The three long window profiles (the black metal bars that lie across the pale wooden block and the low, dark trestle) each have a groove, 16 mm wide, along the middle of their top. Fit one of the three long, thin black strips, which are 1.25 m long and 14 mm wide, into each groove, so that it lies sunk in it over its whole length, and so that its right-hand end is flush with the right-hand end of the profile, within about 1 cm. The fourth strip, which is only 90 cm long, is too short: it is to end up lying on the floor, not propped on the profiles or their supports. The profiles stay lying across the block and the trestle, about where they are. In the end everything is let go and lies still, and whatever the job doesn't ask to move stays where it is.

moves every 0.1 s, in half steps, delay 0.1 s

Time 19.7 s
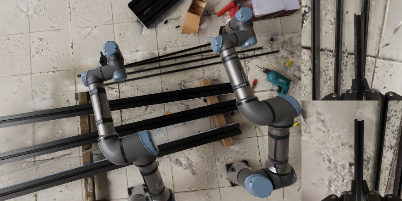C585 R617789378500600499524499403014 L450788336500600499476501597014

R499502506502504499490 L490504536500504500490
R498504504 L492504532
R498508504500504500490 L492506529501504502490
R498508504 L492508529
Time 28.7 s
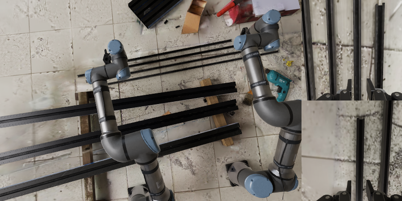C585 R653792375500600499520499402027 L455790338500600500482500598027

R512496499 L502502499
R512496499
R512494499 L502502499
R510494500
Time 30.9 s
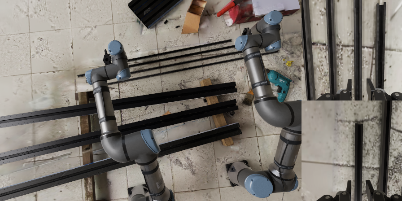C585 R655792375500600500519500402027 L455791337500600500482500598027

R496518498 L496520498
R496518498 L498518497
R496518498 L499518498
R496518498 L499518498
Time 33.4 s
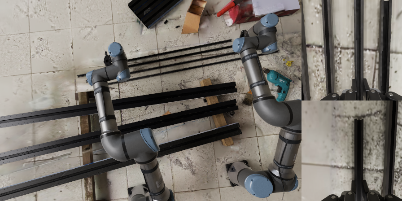C585 R655798375500600500518500402014 L455797337500600500482500598014

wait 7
R499488496 L498490497
R498478494 L496478495
R498476494 L498478494
R497466490 L495468491
R494458489 L494458492
R494462489 L494462492
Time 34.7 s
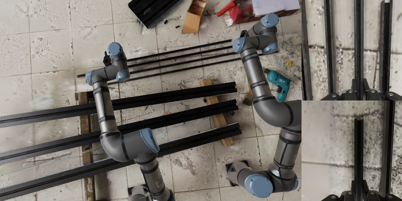C585 R654796374500600500518500402014 L454795337501600500482501598014

R492460483 L490460487
R490460480 L488458481
R491464482 L489464483
R488466479 L487464480
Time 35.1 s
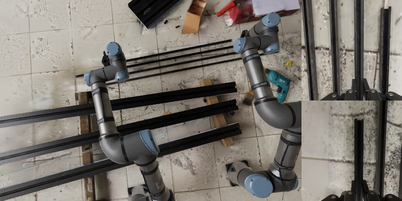C585 R653792372500600500518500402014 L453791335501600499482501598014

R486466475 L484466477
R483466472 L482464474
R486470475 L483468478
R485470471 L483470475
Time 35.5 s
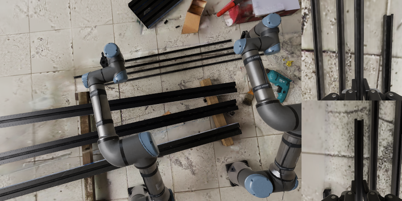C585 R651789369500600500518500402014 L451788332501600499482501598014

R484472470 L482470474
R481472466 L479470470
R480472465 L477470467
R479472463 L477470467
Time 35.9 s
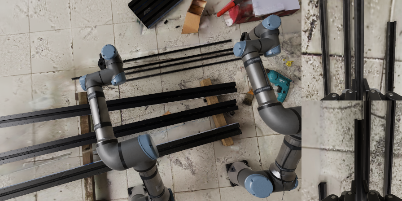C585 R649787365500600500518500402014 L449785328501600499482501598014

R478472462 L476470466
R478470462 L476470466
R481474466 L479472470501502502490
R481474466 L479472470
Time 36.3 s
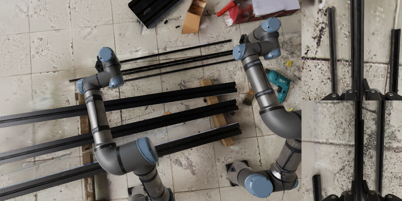C585 R646784361500600500518500402014 L446783324501600499482501598014

R481474466 L479472470
R480472465501502502490 L478472469
R479472463 L477470467
R478472462 L476470466
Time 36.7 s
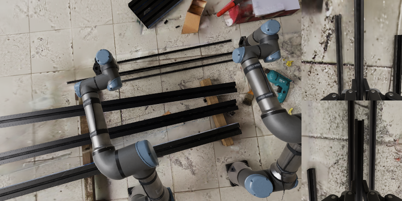C585 R644782356500600500518500402014 L444780321500600499483501598014

R478472462 L476470466
R478472462 L476470466
R481474466 L479474470
R481476466 L479474470
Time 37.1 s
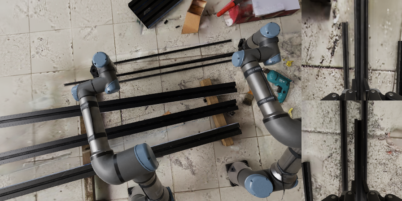C585 R641780352500600500517500402014 L441778316500600499483501599014

R481476466 L478476469
R480476465 L477476467
R478476462 L476474466
R479476460 L474474464
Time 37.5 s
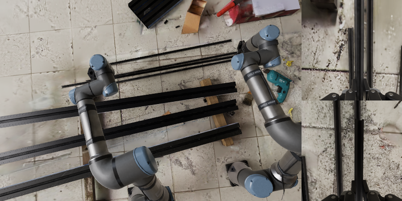C585 R639778348499600500517500401014 L439776313500600499483501599014

R478476459 L474474464
R478476459 L474474464501502502490
R483480468 L479478470
R481482466 L479480470
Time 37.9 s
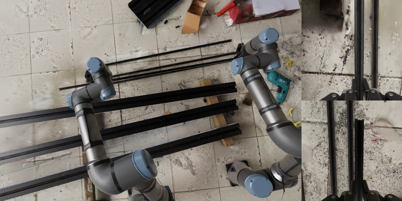C585 R636776343499600500517500401014 L436774309500600499483501599014

R481482466 L478480469
R479482463 L477480467
R478482462500502500490 L476480466
R478482459 L474480464
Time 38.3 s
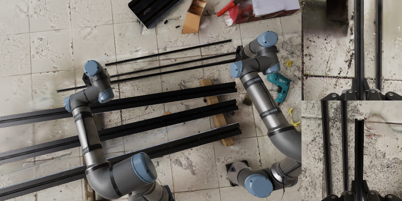C585 R634775339499600500517500401014 L433772305500600499484501599014

R478484459 L473480463
R478484459 L475482461
R478484459 L475482461
R478484459 L473482463
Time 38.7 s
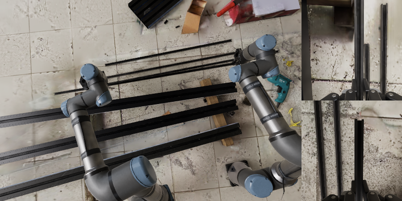C585 R631774334500600499516499401014 L430771301500600499484501599014

R478484459 L473482463500500503490
R477484457 L473482463
R477486457 L473482463
R477486457 L473482463
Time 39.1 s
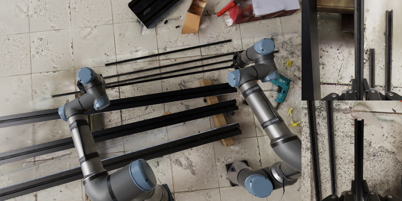C585 R628773329500600499516499401014 L428769296500600499484501599014

R477486457501500502490 L473484463
R477486457 L473484463
R476486460 L474484464
R476486460 L473484463
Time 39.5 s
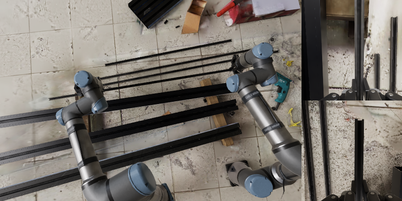C585 R625772323499600499516499401014 L424768291499600499484501599014

R476486460 L473484463
R476486460 L475484461501502502490
R478486459 L475484461
R477486457 L475484461
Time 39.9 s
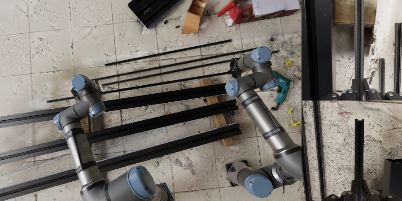C585 R622771318499600499516500401014 L421767287499600499484501599014

R477486457501502502490 L473484463
R477486457 L473484463
R478486459 L473484463
R476486460 L473484463
